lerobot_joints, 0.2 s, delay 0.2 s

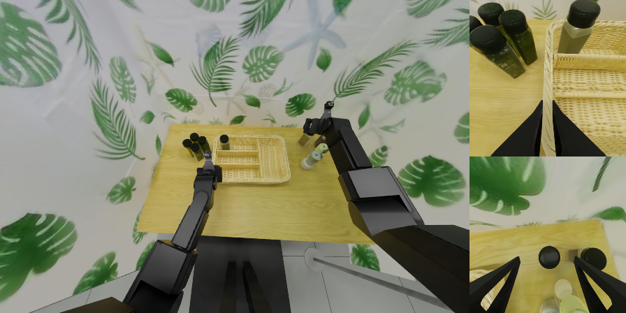R joints -23 24 10 -71 -25 -10 52, 667 -370 141, 63 -11 -77, -17 -99 0, 89. L joints -9 -2 -19 96 0 19 -42, 482 132 71, 71 1 -70, 1 -100 0, 14. Torso joints 19. Base. Camera 217 26 642, 50 0 -87, 0 -100 0
{"right_j1.pos": -23.3, "right_j2.pos": 23.8, "right_j3.pos": 9.7, "right_j4.pos": -70.8, "right_j5.pos": -25.1, "right_j6.pos": -10.5, "right_j7.pos": 52.2, "right_grip.pos": 89, "left_j1.pos": -8.5, "left_j2.pos": -2.0, "left_j3.pos": -18.6, "left_j4.pos": 95.8, "left_j5.pos": 0.0, "left_j6.pos": 19.4, "left_j7.pos": -41.8, "left_grip.pos": 14, "t1.pos": 19.0, "forward.pos": 0.0, "left.pos": 0.0, "turn_left.pos": 0.0}

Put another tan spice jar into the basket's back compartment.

{"right_j1.pos": -23.7, "right_j2.pos": 23.8, "right_j3.pos": 9.7, "right_j4.pos": -69.4, "right_j5.pos": -25.4, "right_j6.pos": -10.3, "right_j7.pos": 51.9, "right_grip.pos": 89, "left_j1.pos": -8.5, "left_j2.pos": -2.0, "left_j3.pos": -18.6, "left_j4.pos": 95.8, "left_j5.pos": 0.0, "left_j6.pos": 19.4, "left_j7.pos": -41.8, "left_grip.pos": 7, "t1.pos": 19.0, "forward.pos": -0.1, "left.pos": 0.0, "turn_left.pos": 0.0}
